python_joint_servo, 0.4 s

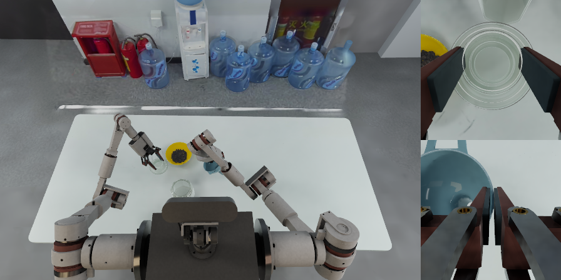R joints 151 -112 -126 -84 -11 142 17, 436 -72 260, 31 -36 -88, 12 -90 41, 4. L joints -121 -82 110 -101 -55 125 77, 461 244 172, -26 -39 -88, -82 57 -1, 51. Camera -106 -21 1305, 53 0 -85, -1 -100 -1
right.servo_j([2.637, -1.960, -2.202, -1.463, -0.191, 2.486, 0.300])
right.gripper.move(0.004)
left.servo_j([-2.118, -1.438, 1.922, -1.756, -0.963, 2.181, 1.352])
left.gripper.move(0.051)

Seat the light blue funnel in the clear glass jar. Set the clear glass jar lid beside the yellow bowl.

right.servo_j([2.549, -2.018, -2.210, -1.682, 0.058, 2.383, 0.746])
right.gripper.move(0.000)
left.servo_j([-2.023, -1.393, 1.926, -1.603, -0.866, 1.993, 1.512])
left.gripper.move(0.038)
